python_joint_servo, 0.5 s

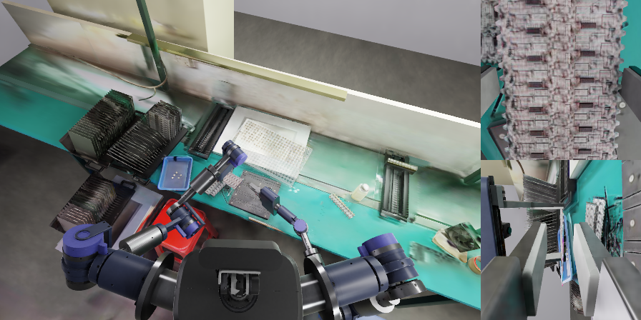R joints 88 -95 -90 -92 69 30 12, 471 -60 115, 70 69 -17, -9 -15 -98, 16. L joints 35 112 -69 -56 -2 112 -99, 538 77 96, 8 6 -99, 80 -60 3, 76. Camera -119 6 1272, 54 0 -84, 3 -100 2
right.servo_j([1.533, -1.665, -1.576, -1.598, 1.203, 0.522, 0.207])
right.gripper.move(0.016)
left.servo_j([0.604, 1.951, -1.201, -0.984, -0.027, 1.951, -1.729])
left.gripper.move(0.076)

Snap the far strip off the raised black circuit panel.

right.servo_j([1.614, -1.698, -1.623, -1.508, 1.147, 0.467, 0.237])
right.gripper.move(0.022)
left.servo_j([0.558, 1.935, -1.138, -0.926, -0.129, 1.953, -1.888])
left.gripper.move(0.062)
